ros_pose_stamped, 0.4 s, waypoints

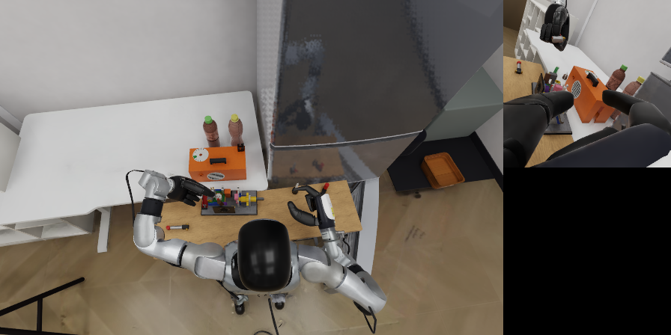R 233 -123 229, 42 91 -1, 81 -37 45, 34, tips -19 98 189, -19 145 197, -18 101 111, -38 101 107, -57 105 101. L 256 157 218, -17 -97 -16, 40 8 -91, 16, tips 9 104 188, 12 136 192, 12 102 112, 31 108 109, 50 113 101. Camera -112 24 1120, 46 -1 -89, -3 -100 -1
right_pose: {position: {x: 0.2335, y: -0.1230, z: 0.2290}, orientation: {x: -0.491, y: -0.512, z: -0.666, w: 0.232}}
right_gripper: {position: 0.0335}
right_thumb: {thumb_x: -0.0189, thumb_y: 0.0984, thumb_z: 0.1888}
right_index: {index_x: -0.0193, index_y: 0.1453, index_z: 0.1969}
right_middle: {middle_x: -0.0184, middle_y: 0.1005, middle_z: 0.1112}
right_ring: {ring_x: -0.0375, ring_y: 0.1013, ring_z: 0.1071}
right_little: {little_x: -0.0568, little_y: 0.1055, little_z: 0.1014}
left_pose: {position: {x: 0.2561, y: 0.1573, z: 0.2183}, orientation: {x: 0.211, y: 0.731, z: -0.646, w: 0.071}}
left_gripper: {position: 0.0161}
left_thumb: {thumb_x: 0.0095, thumb_y: 0.1042, thumb_z: 0.1876}
left_index: {index_x: 0.0115, index_y: 0.1363, index_z: 0.1920}
left_middle: {middle_x: 0.0123, middle_y: 0.1020, middle_z: 0.1121}
left_ring: {ring_x: 0.0314, ring_y: 0.1080, ring_z: 0.1093}
left_little: {little_x: 0.0496, little_y: 0.1131, little_z: 0.1010}

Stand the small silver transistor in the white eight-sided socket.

right_pose: {position: {x: 0.2037, y: -0.0346, z: 0.1627}, orientation: {x: -0.430, y: -0.487, z: -0.713, w: 0.264}}
right_gripper: {position: 0.0354}
right_thumb: {thumb_x: -0.0189, thumb_y: 0.0990, thumb_z: 0.1885}
right_index: {index_x: -0.0192, index_y: 0.1445, index_z: 0.1966}
right_middle: {middle_x: -0.0184, middle_y: 0.1006, middle_z: 0.1111}
right_ring: {ring_x: -0.0376, ring_y: 0.1012, ring_z: 0.1073}
left_pose: {position: {x: 0.2520, y: 0.1054, z: 0.2226}, orientation: {x: 0.103, y: 0.642, z: -0.751, w: 0.118}}
left_gripper: {position: 0.0000}
left_thumb: {thumb_x: 0.0095, thumb_y: 0.1037, thumb_z: 0.1879}
